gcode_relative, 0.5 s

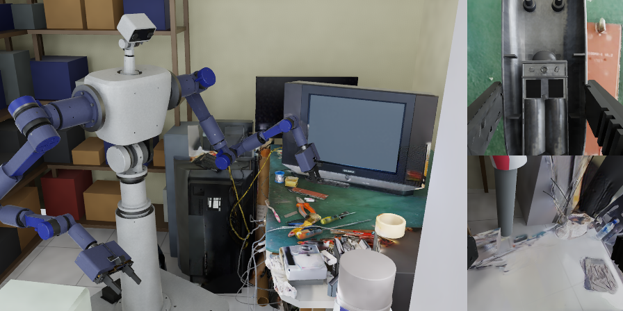R 397 -417 53, 89 3 -46, 16 -95 26, 82. L 496 606 64, 42 9 -90, 15 -99 -2, 44. Base. Camera 1307 -1142 864, -55 76 -34, 81 59 0

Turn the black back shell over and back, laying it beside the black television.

T2 G91 G1 X-9.3 Y15.0 Z3.4 A4.4 B1.0 C0.0 S32.8
